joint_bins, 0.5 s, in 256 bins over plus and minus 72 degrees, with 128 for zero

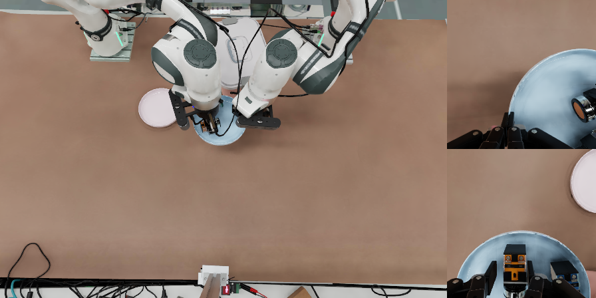R joints 29 32 21 -82 -13 113 123, 502 -26 242, 1 0 -100, -95 -32 -1, 42. L joints -13 18 -28 -108 2 129 -41, 477 103 230, -1 -12 -99, -1 -99 12, 3. Camera 869 26 1056, -33 0 -94, -1 100 0

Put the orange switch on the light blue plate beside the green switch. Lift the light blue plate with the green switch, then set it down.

129 126 129 139 129 115 127 178 128 128 128 128 128 128 128 0
